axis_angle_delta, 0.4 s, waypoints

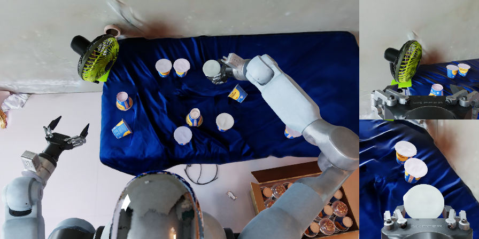R 690 -162 102, 48 46 -75, 86 -40 31, 69. L 415 328 209, 91 -26 -31, -27 -96 2, 104. Camera -3 -31 1159, 41 0 -91, 1 -100 0

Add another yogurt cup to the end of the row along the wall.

right position: 4.4 2.7 -1.9; rotation: 0.58 0.65 -0.49 14.4; gripper: 3.8
